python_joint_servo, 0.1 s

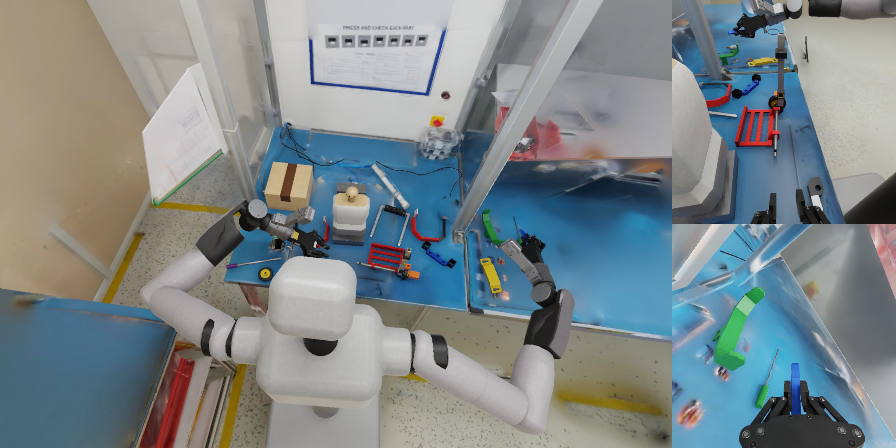R joints -40 60 41 -84 9 -8 22, 451 -634 103, 94 -10 -33, 21 -59 78, 10. L joints -45 53 49 -108 -36 28 -64, 350 27 106, -9 -81 -58, -99 11 0, 23. Camera -199 -34 1173, 52 3 -85, 7 -100 1
right.servo_j([-0.696, 1.047, 0.718, -1.459, 0.155, -0.146, 0.379])
right.gripper.move(0.010)
left.servo_j([-0.777, 0.930, 0.860, -1.888, -0.620, 0.483, -1.113])
left.gripper.move(0.023)

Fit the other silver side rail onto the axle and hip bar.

right.servo_j([-0.763, 0.953, 0.716, -1.597, -0.074, -0.228, 0.177])
right.gripper.move(0.000)
